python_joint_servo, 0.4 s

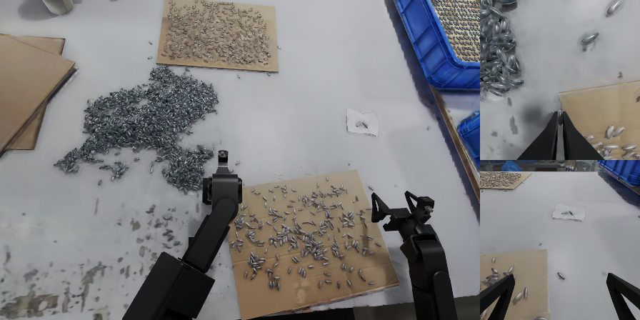R joints 4 5 -2 -106 -5 0 33, 444 -234 92, 94 0 -35, 0 -100 1, 99. L joints 36 -30 -44 82 42 28 -82, 490 245 35, 18 1 -98, -6 -100 -2, 5. Camera 259 284 820, 39 -12 -91, -8 -99 10
right.servo_j([0.071, 0.090, -0.034, -1.848, -0.086, 0.004, 0.568])
right.gripper.move(0.099)
left.servo_j([0.620, -0.526, -0.773, 1.426, 0.739, 0.491, -1.434])
left.gripper.move(0.005)

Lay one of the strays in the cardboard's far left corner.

right.servo_j([0.075, 0.092, -0.036, -1.845, -0.089, 0.006, 0.562])
left.servo_j([0.665, -0.466, -0.842, 1.427, 0.727, 0.796, -1.438])
left.gripper.move(0.000)
